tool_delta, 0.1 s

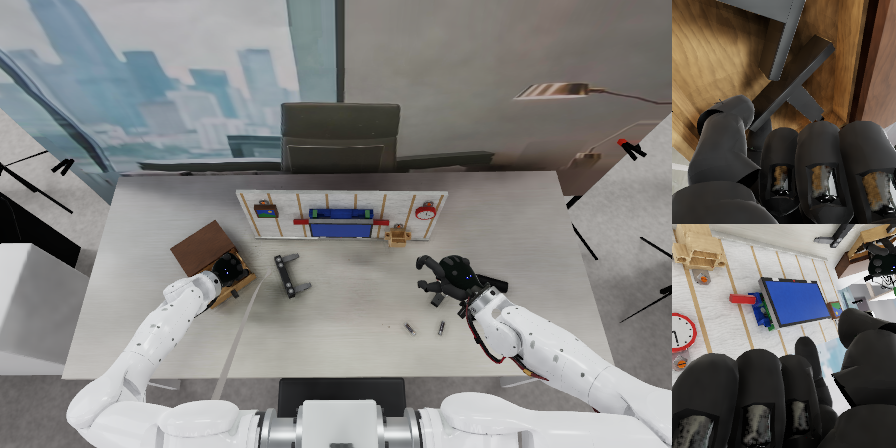R 194 953 341, -85 52 4, 4 15 -99, 26, tips -19 -130 192, -9 -162 192, -19 -118 105, -9 -115 98, 5 -116 88. L -338 1214 425, -1 100 -3, 38 3 93, 6, tips -9 149 193, -7 157 186, -13 122 113, 1 121 103, 13 122 91. Camera 1233, -1 89 45, 100 2 0

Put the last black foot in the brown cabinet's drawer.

R500500500500500500503t501499500i500500500 L500500503500500500494t500500500i500500500r500500500l500500500
